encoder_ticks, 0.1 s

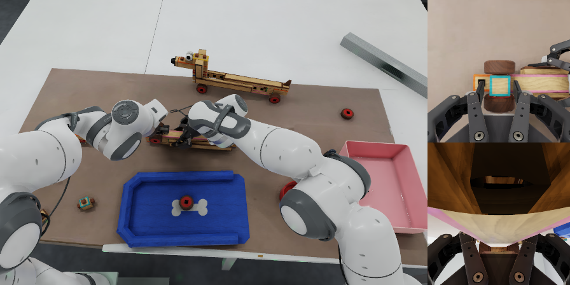R joints 32 42 7 -86 59 143 83, 569 173 35, -1 71 -71, -100 -2 0, 64. L joints -23 1 3 -138 20 162 -36, 561 243 82, 41 -1 -91, 0 -100 2, 49. Camera 0 -1 975, 51 1 -86, 6 -100 2
2412,2527,2131,1066,2719,3675,2987,64,1785,2058,2084,473,2279,3895,1641,49

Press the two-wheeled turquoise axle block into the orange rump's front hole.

2413,2533,2129,1070,2720,3679,2993,25,1788,2063,2081,480,2279,3896,1642,50
